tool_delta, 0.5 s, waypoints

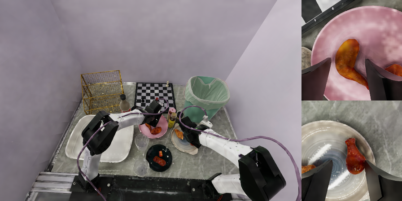R 287 759 323, 49 76 44, 68 -2 -73, 58. L 16 777 457, 17 81 56, 87 14 -47, 62. Camera 809, 2 77 63, 100 -3 0

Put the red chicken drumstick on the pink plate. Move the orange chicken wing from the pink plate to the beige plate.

R483504513500497500501 L495498503502499498499
